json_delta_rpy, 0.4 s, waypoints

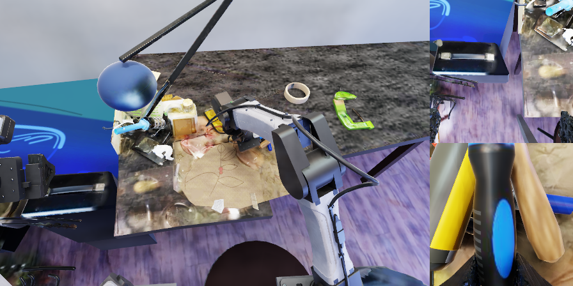R 452 -122 16, 29 -45 -84, -95 -21 -22, 25. L 209 364 313, 58 6 -82, 5 -100 -4, 94. Camera -1 32 709, 54 -3 -84, -5 -100 0

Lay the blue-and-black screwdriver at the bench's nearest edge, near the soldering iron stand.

{"right": {"position": {"x": 3.0, "y": 3.3, "z": 80.5}, "rotation": {"roll": 1.2, "pitch": -2.2, "yaw": 0.5}, "grip": 0.15}, "left": {"position": {"x": -0.1, "y": 0.0, "z": -0.2}}}
